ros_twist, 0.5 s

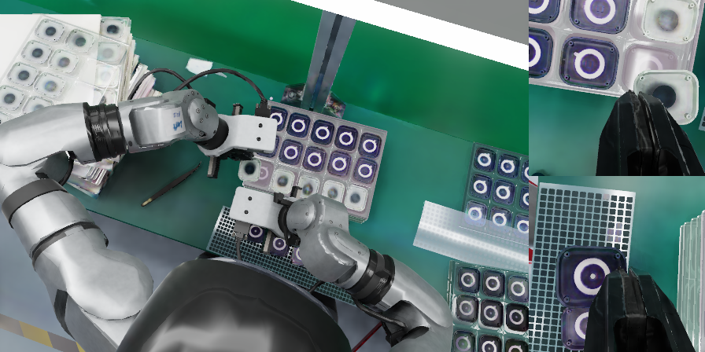R 168 59 44, -10 46 -88, 98 19 -1, 2. L 251 119 78, 13 -45 -89, -95 -32 2, 1. Camera 102 20 720, 20 9 -98, 43 -90 0

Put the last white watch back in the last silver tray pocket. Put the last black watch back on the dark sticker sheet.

right_twist: {linear: {x: -0.002, y: -0.004, z: -0.006}, angular: {x: -0.01, y: -0.01, z: 0.01}}
right_gripper: {position: 0.000}
left_twist: {linear: {x: -0.001, y: -0.012, z: -0.010}, angular: {x: -0.02, y: 0.01, z: -0.22}}
left_gripper: {position: 0.000}
